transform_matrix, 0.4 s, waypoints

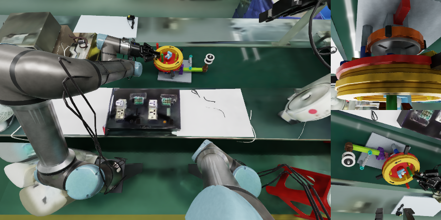R 451 -282 532, 53 40 -75, -40 89 20, 26. L 668 50 183, 12 -92 -38, 99 13 -1, 20. Camera 76 1 753, 38 0 -93, 1 -100 0
right matrix: -0.748 -0.402 0.528 0.451 -0.196 0.894 0.404 -0.282 -0.635 0.199 -0.747 0.532; gripper: 0.026
left matrix: -0.056 0.991 0.119 0.668 0.379 0.131 -0.916 0.050 -0.924 -0.006 -0.383 0.183; gripper: 0.020

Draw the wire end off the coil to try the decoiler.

right matrix: -0.747 -0.402 0.528 0.451 -0.196 0.894 0.404 -0.282 -0.635 0.199 -0.747 0.532
left matrix: -0.320 0.923 0.214 0.658 0.502 0.357 -0.788 0.100 -0.803 -0.144 -0.578 0.236; gripper: 0.021
